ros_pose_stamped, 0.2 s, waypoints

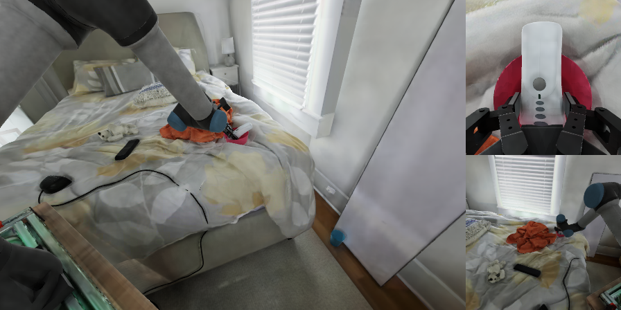R 746 55 32, 40 -40 -83, -71 -71 0, 53. Camera 126 -375 452, 66 48 -58, 53 -84 -8
pose: {position: {x: 0.7457, y: 0.0547, z: 0.0325}, orientation: {x: 0.883, y: -0.366, z: 0.271, w: 0.112}}
gripper: {position: 0.0532}

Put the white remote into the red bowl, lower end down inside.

pose: {position: {x: 0.7453, y: 0.0554, z: 0.0307}, orientation: {x: 0.884, y: -0.366, z: 0.270, w: 0.111}}
gripper: {position: 0.0132}
